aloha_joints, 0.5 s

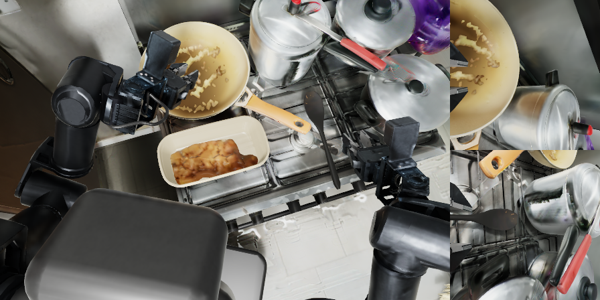R joints 11 -29 -23 -144 -14 81 35, 411 -333 171, 73 27 -63, 36 -93 1, 37. L joints -24 13 -11 -125 84 89 63, 478 79 219, 76 -27 -59, -38 -92 -6, 24. Camera 118 -78 856, 29 5 -96, 19 -98 0
[-0.424, 0.235, -0.191, -2.183, 1.473, 1.558, 1.099, 0.22, 0.190, -0.503, -0.408, -2.508, -0.247, 1.412, 0.612, 0.34]

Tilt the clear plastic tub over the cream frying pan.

[-0.720, 0.294, -0.492, -1.804, 1.913, 1.547, 1.287, 0.23, 0.243, -0.586, -0.365, -2.460, -0.301, 1.402, 0.583, 0.33]
